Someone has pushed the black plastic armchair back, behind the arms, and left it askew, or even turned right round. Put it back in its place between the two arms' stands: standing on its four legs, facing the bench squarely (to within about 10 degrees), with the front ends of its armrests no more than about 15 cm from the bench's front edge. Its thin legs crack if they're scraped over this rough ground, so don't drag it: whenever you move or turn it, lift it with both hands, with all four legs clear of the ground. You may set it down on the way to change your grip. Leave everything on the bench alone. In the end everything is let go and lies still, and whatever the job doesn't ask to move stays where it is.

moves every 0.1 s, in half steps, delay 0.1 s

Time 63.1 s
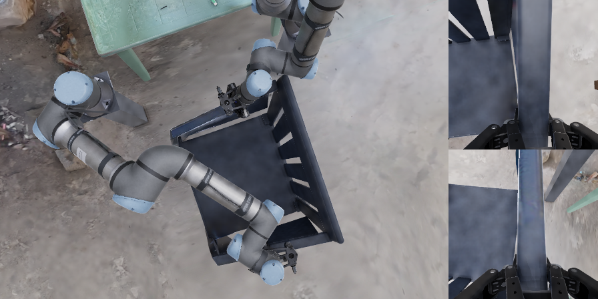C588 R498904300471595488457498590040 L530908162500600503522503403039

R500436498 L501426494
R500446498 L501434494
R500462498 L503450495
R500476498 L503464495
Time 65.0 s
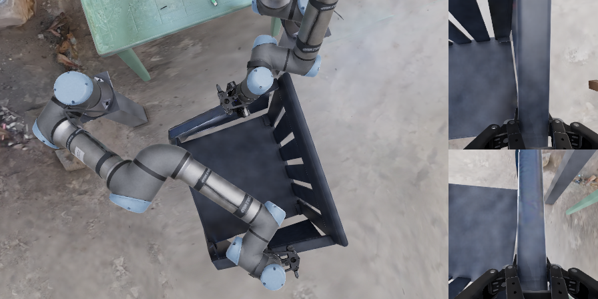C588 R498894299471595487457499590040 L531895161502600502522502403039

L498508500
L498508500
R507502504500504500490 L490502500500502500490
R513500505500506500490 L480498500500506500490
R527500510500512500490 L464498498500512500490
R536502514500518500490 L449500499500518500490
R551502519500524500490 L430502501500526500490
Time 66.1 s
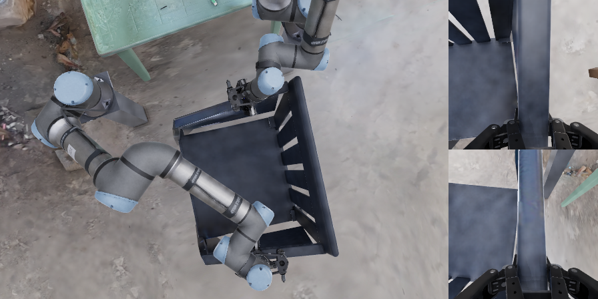C588 R506894302469595491470499595040 L519894161502600501508501400039

R599502523500548500490 L360508533502548500490
R600502519500548502490 L356508543502550500490
R599502517500548502490 L354508551502550500490
R596502512500548502490 L356510559502548500490
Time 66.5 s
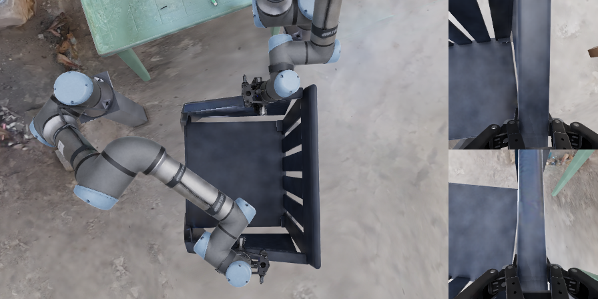C588 R518894305468595497489499599040 L503894164502600501489501401039

R594502510500548502490 L359510566502548502490
R591502505500548500490 L362510573502548502490
R588502500500548500490 L365508577502548502490
R585502496500546500490 L367508584502546502490
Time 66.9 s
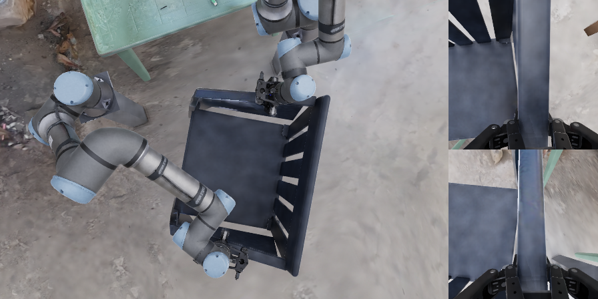C588 R529894306468594504509499600040 L487894171502600500469501405039

R581502493500546500490 L371510589500546502490
R575502492500544500490 L373510596500544502490
R572502491500544500490 L378510601500544500490
R566502490500542500490 L381510605502542500490
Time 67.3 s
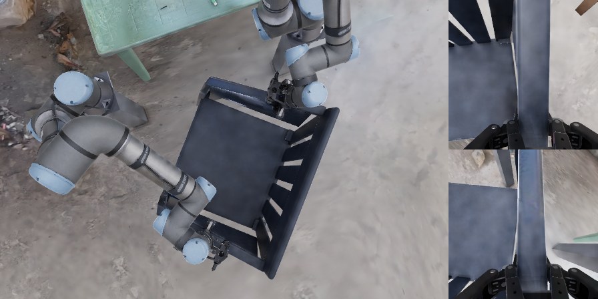C588 R539894305469595511530499595040 L469893182502600499449501414039

R562502489500542500490 L387510609502542500490
R554506489500540500490 L395512610502538502490
R549510492500536500490 L400516612502536502490
R540518496500532500490 L414524604502532502490
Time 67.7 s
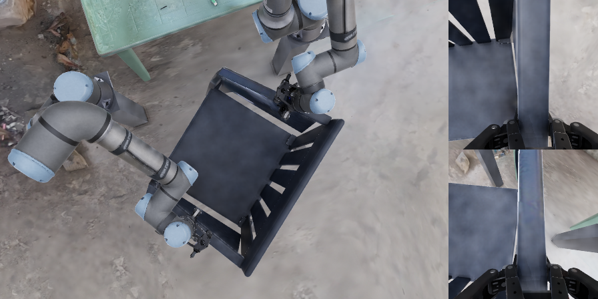C588 R546894304471594515546500589040 L456894194502600499435501424039

R530524502500528500490 L424530598502528502490
R522536503500520500490 L445544574502520502490
R514546503500512500490 L462554551502512502490
R508550502500506500490 L477556532502506502490
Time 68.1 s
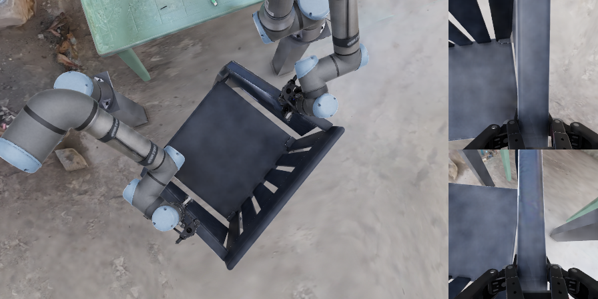C588 R549897304473594518555500583040 L448897204502600499428501431039

R503548503 L486554519
R503542503 L491548512
R503534503 L494542509
R503528503 L494536507
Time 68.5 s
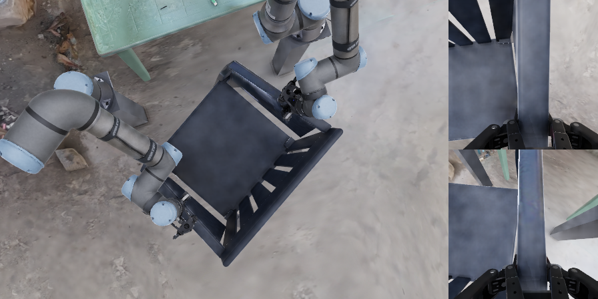C588 R550902304473594519556500583040 L447901206502600499427501432039

R503524503 L494532507
R503520503 L494530507
R503518503 L494528507
R503514503 L494524507
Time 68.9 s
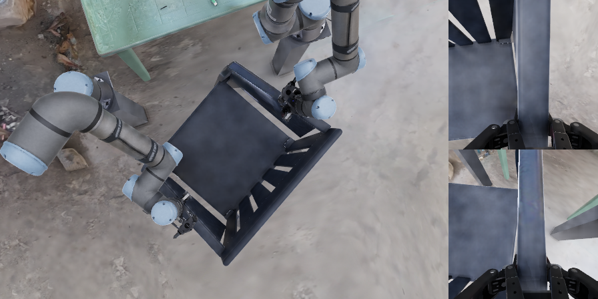C588 R550905304473594518556500583040 L447903206502600499427501432039

R503510503 L494520507
R502508502 L494518507
R502506502 L494514507
R502504502 L494514507
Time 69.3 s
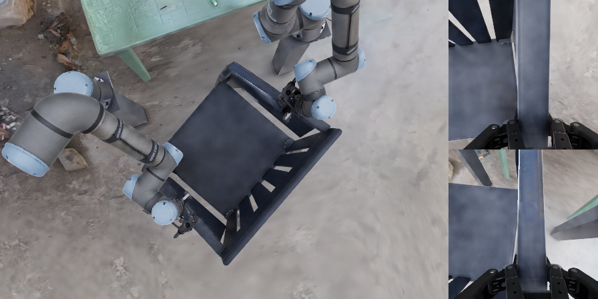C588 R550906304473594518556500583040 L447904206502600499427501432039

R502504502 L494512507
R502502502 L494512507
R502502500 L494512507
R502502500 L495510505
L495508503
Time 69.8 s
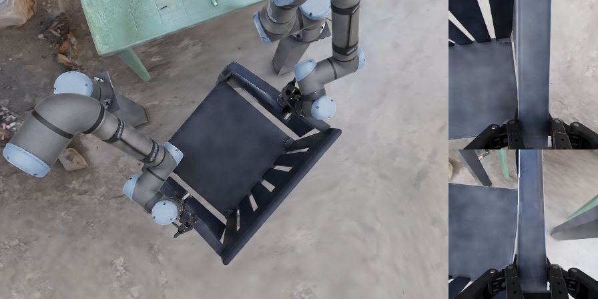C588 R550906304473594519556500583040 L447905206502600499427501432039

L497506503
L498504502
L498504502
L498504502
L498504502
L498504502
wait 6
R502502500 L498504502
R502504500 L498506502
R502504500 L498506502500502500531
R502504500 L498506502500502500531
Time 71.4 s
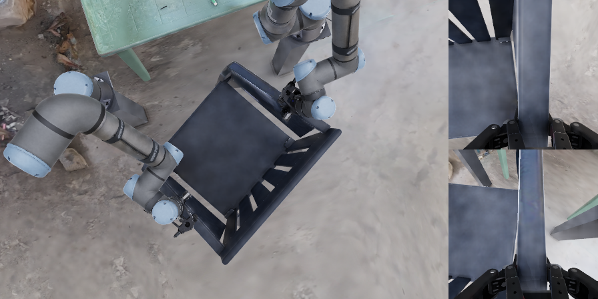C588 R550906304473594519556500583040 L447906206501600499427501432039

L498504502500500500531
L500504502500500500531
L498504502500500500527
L498504502502500500511
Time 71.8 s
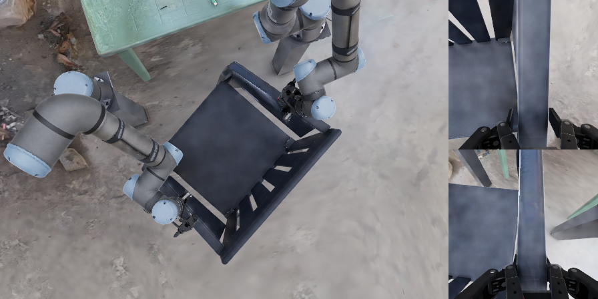C588 R550907304473594519556500583040 L447906206502600499427501432070

L498504502
hold
hold
hold
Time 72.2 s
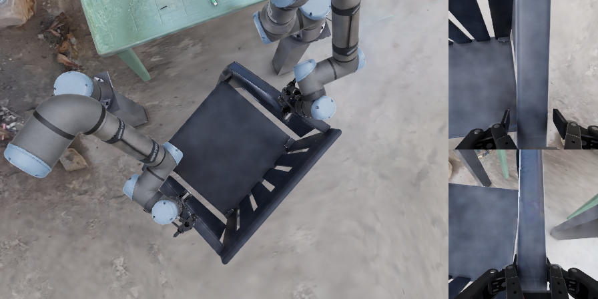C588 R550907304473594519556500583040 L447907207501600500427501432070

hold
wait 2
L502498500503500505500
L500498500510500510500
L500500502522500521500
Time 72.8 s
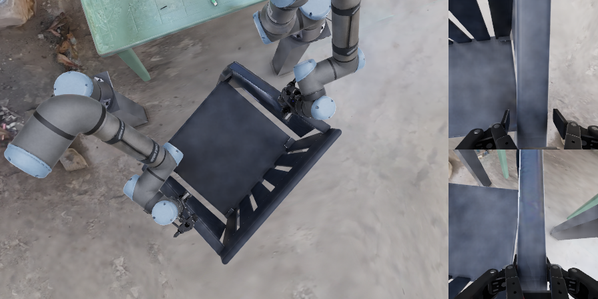C588 R550907304473594519556500583040 L447907207501600501427501432070

L497500503532500531500
L497500503539500537500
L495500505545500540500
L495498505539500537500
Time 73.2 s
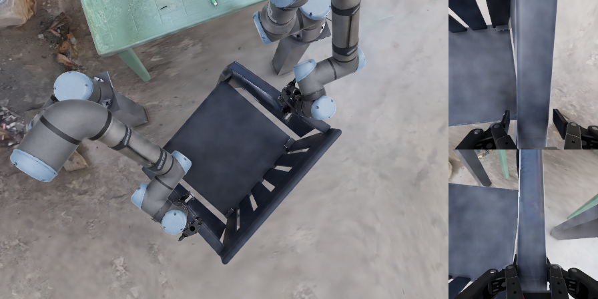C588 R550907304473594519556500583040 L446907207488598514427501432070

L497498503534500532500
L497498503522500521460
L498498502514500513460
L500500502507500506460
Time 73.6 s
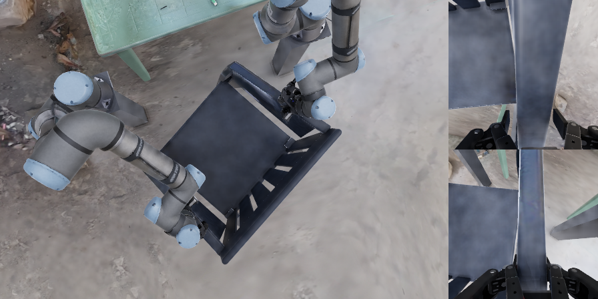C588 R550907304473594519556500583040 L446907207476593527427501432070

hold
L500500500502500502460
L500500500502500500460
L500500500500500500461
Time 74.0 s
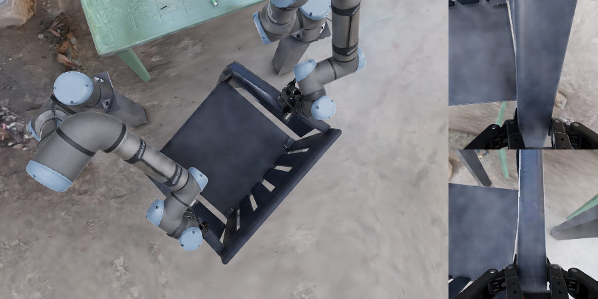C588 R550907304473594519556500583040 L446907207475593528426501432039

L500500500500500500461
L500500500500500500461
hold
R500494498 L500490500
R500486498 L500482500
R500468498 L500464498
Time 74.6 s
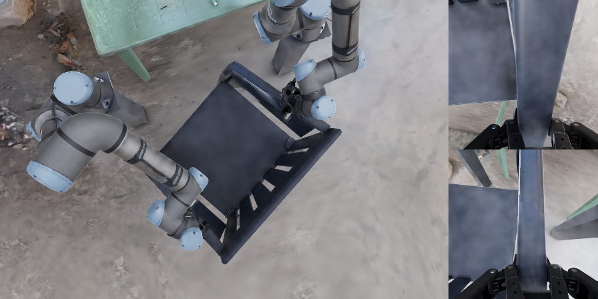C588 R550906304473594519556500583040 L446907208475592529427501432039

R500452498 L500448498
R500440498 L502436498
R500432498 L502428498
R500438498 L502436498
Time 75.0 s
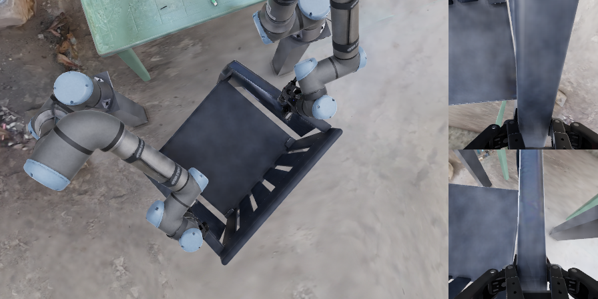C588 R550901304473594519556500583040 L446901208474592529427501432039

R500448498 L500444498
R500464498 L500460498
R500476498 L500472498
R500486498 L500482498
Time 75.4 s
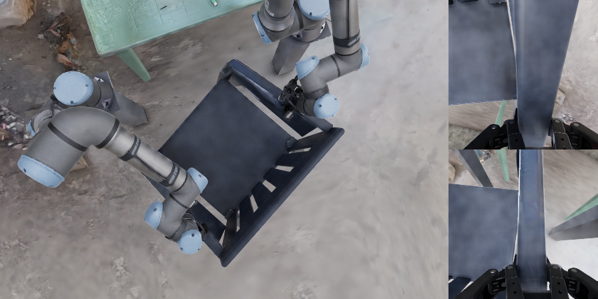C588 R550895304473594519556500583040 L446896208474592529427501432039

R500492498 L500488498
R500494498 L502492498
L502494498
L502494498
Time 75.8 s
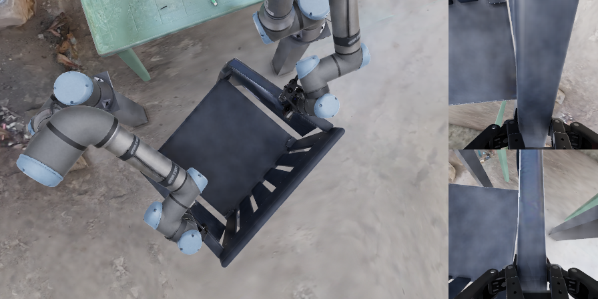C588 R550894304473594519556500583040 L446895208474592529427501432039

L502494498
L500496498
hold
hold
hold
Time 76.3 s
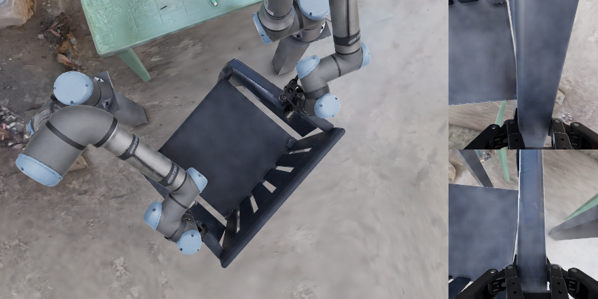C588 R550894304473594519556500583040 L446894207475592529427501432039

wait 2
R505502497500504500490 L494500509500504500490
R510502492500506500490 L488498516500506500490
R517502489500512500490 L479498532500512500490
R523502487500516500490 L472498545500516500490
R528500485500520500490 L464496564500520500490
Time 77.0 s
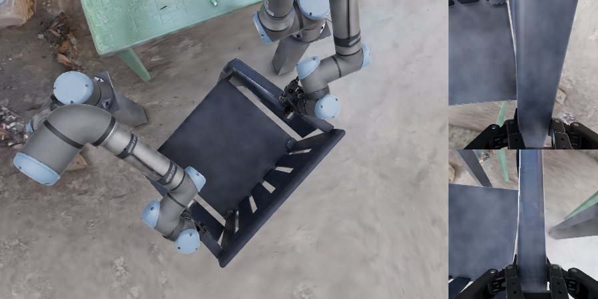C588 R551894303473594519558500581040 L445894209476593529425501434039

R530500486500524500490 L456496581500524500490
R531500488500528500490 L448496601500528502490
R531500490500530502490 L442496616500530502490
R528500492500532502490 L439498630500532502490
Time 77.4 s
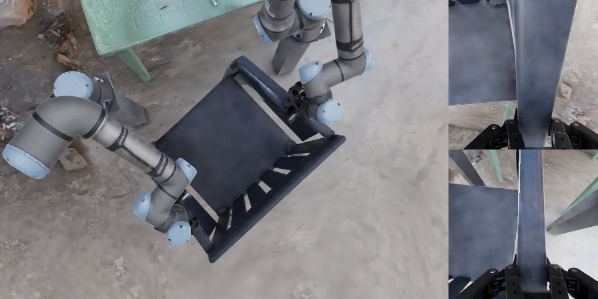C588 R555894301476594522567500574040 L439893219479593531418501443039

R526500495500534502490 L437498640500534502490
R521500498500534502490 L438498644500534502490
R516500501500532502490 L440498649502532502490
R509500506500532500490 L441498649502532502490
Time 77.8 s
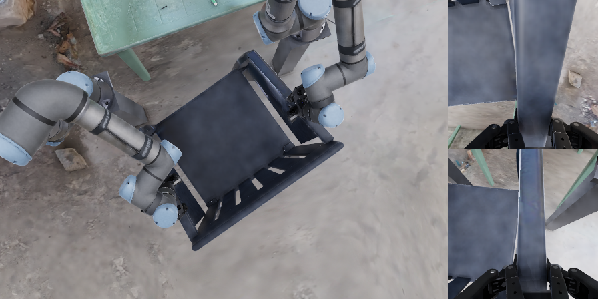C588 R557894301478594525576501565040 L432893236483593534411500455039

R504500509500530500490 L443500651502530500490
R501500515500530500490 L445500652502530500490
R498500520500528500490 L446500654502528500490
R492500527500526500490 L448498655502526500490
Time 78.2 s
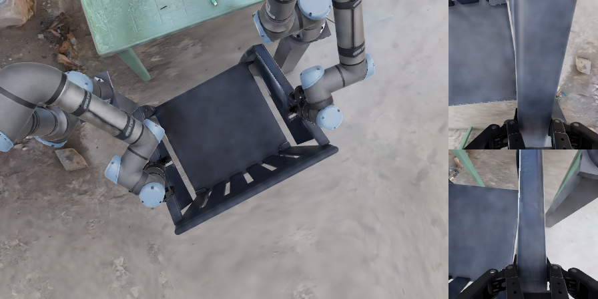C588 R558894302481594528584501554040 L425892254487592536406500466039

R489500532500526500490 L450498655500524500490
R482502547500522500490 L451502653500522502490
R477506559500520500490 L452506649500518502490
R472512574500514500490 L454514637502512500490
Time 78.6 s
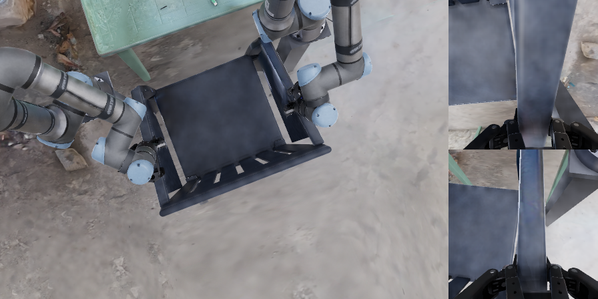C588 R557894306484594529588501547040 L420892270490593537403500475039

R469518587500508502490 L456520628502508500490
R473532576 L467532597
R479542561 L474542572
R487546540 L484546546
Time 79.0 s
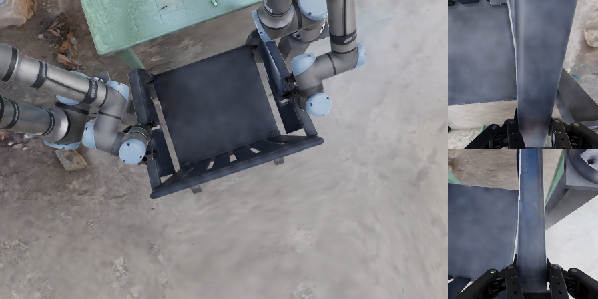C588 R553897316485594530590501543040 L414895286492592537402500479039

R493548523 L490548527
R497542512 L493542515
R499536506 L494536509
R500528502 L497530505
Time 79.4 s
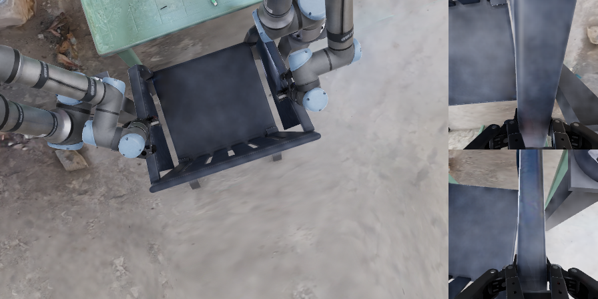C588 R552902319485594530590501543040 L414899289492592537402500479039

R500522500 L497524503
R500518500 L497522503
R500516500 L497518503
R500512500 L497514503
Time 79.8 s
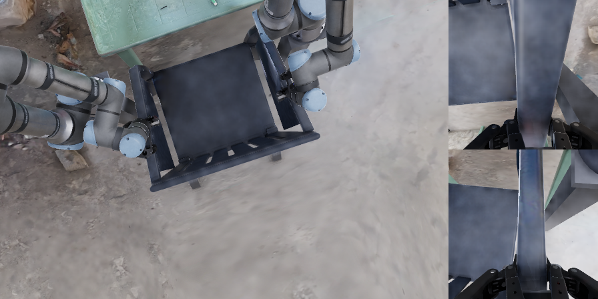C588 R552905319485594530590501543040 L413902289492592537402500479039

R500508500 L497510503
R500506500 L498506502
L498504502
L498504502
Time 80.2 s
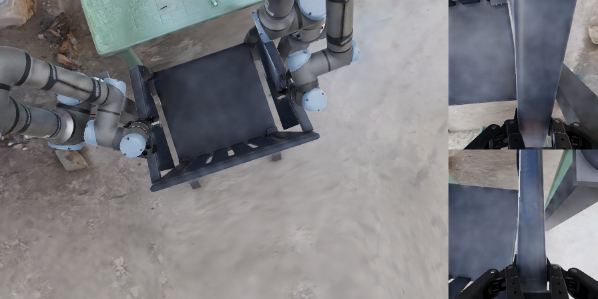C588 R552906319484594530590501543040 L413903289492592537402500479039

L498502502
hold
hold
hold
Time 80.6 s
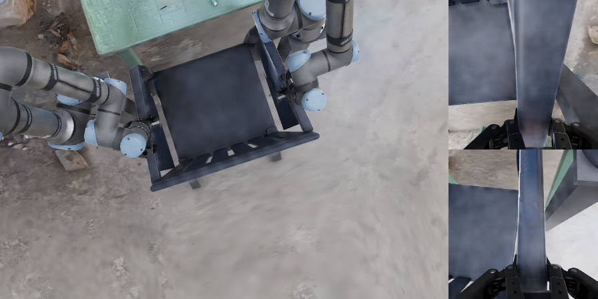C588 R552906319484594530590501543040 L413904289492592538402500479039

hold
R502498500500500498540 L498500500500500500540
R502498500500500498540 L500500500500500500540
R502498500500500498540 L500500500500500500540
R502500500500500498540 L500500500500500500540
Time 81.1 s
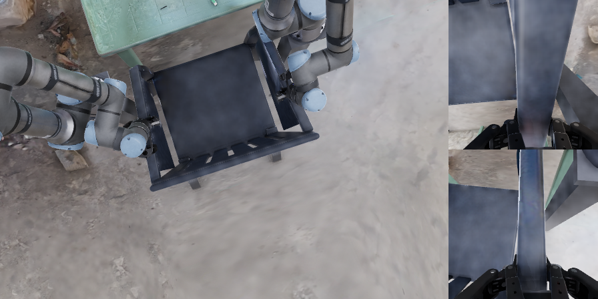C588 R552906319485594530590501543046 L413904290492592538402500479043

R498500500500500500540 L500500500500500500540
R498500500500500500527 L502500498498500500528
R498500500500500500513 L502500498498500500513
R500500500500500500508 L500500498498500500508
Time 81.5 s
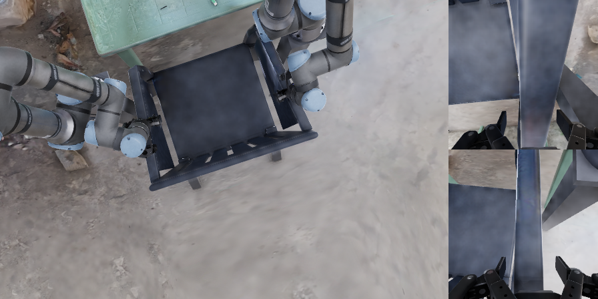C588 R552906319485594530590501543083 L413904290492592538402499479081

L500500500500500500505
hold
hold
hold
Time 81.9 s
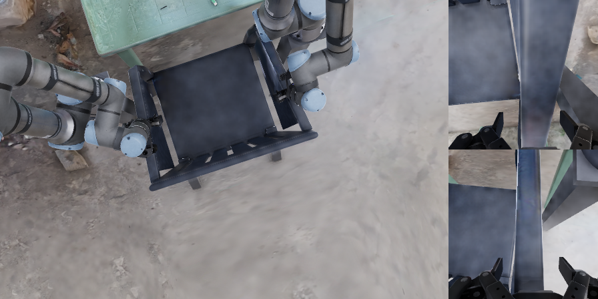C588 R552906319485594530590501543088 L413904290492592538402500479087

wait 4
R500488500 L500488498
R500476500 L500478498
R500452498 L503452497
R501430496 L503430497
R502402492 L504402493
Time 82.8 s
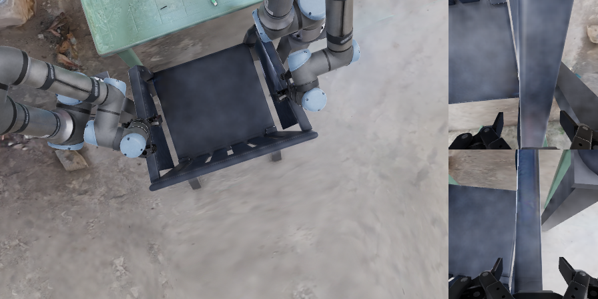C588 R552903319485594530590501543088 L413901290491592538402499479087

R503380488 L504380489
R506366481 L506366481
R507358475 L510358473
R508368471 L511366470
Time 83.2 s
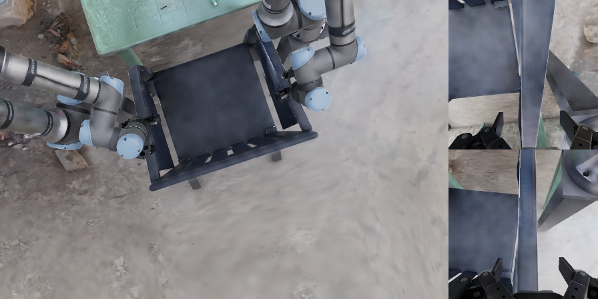C588 R553888317485594530590501543088 L414886288491592538402499479087

R509378467 L511378466
R509404469 L509402467
R508424473 L508424471
R506450481 L507450479
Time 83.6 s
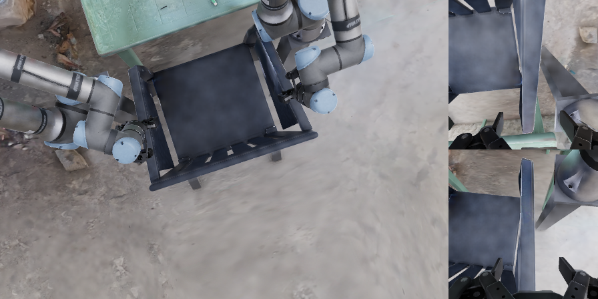C588 R554875314485594530590501543088 L415873284491592538402499479087

R503470488 L505470487
R501482494 L502484492
R501490496 L501492496
R498494498 L501494496
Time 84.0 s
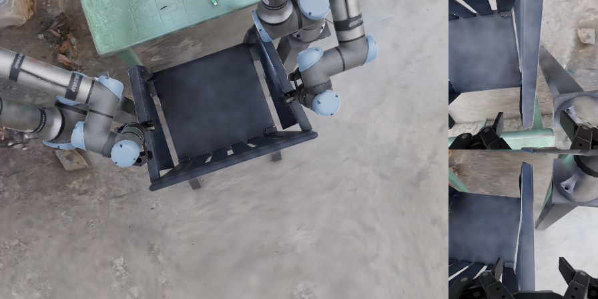C588 R554871312485594530590501543088 L415869283491592538402499479087

hold
hold
hold
hold
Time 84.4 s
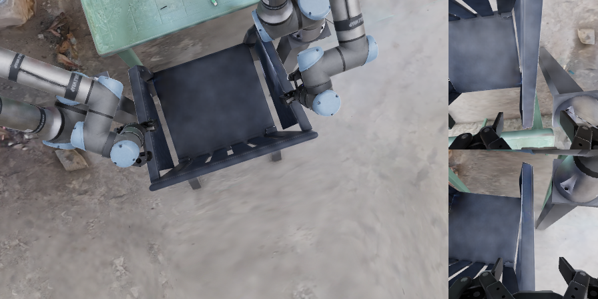C588 R554871312485594530590501543088 L416869282492592538402499479087

hold
hold
hold
hold
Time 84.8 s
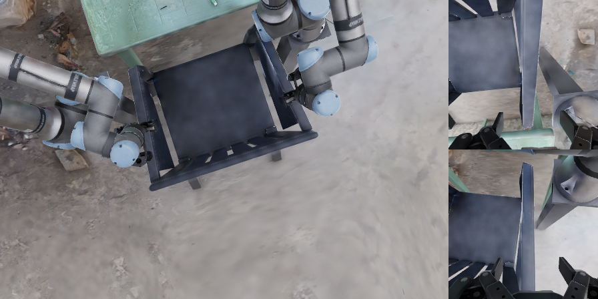C588 R554871312485594530590501543088 L416869282492592538402500479087

hold
hold
hold
hold
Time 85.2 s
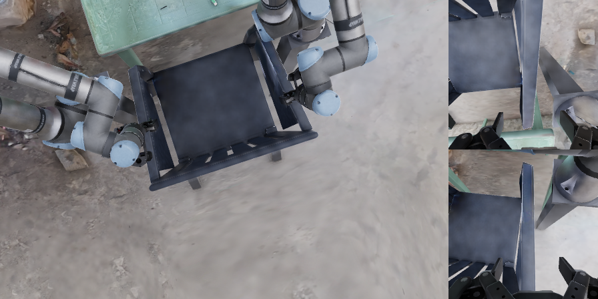C588 R554871312485594530590501543088 L416869282492592538402500479087

hold
hold
hold
hold
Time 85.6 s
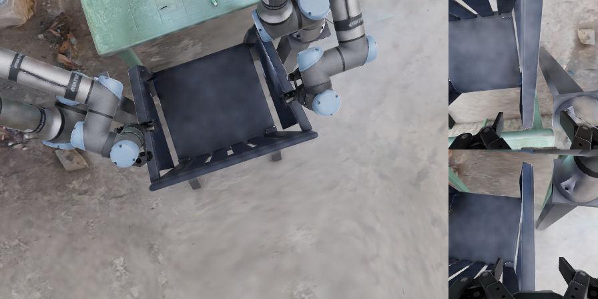C588 R554871312485594530590501543088 L416869282492592538402500479087

done
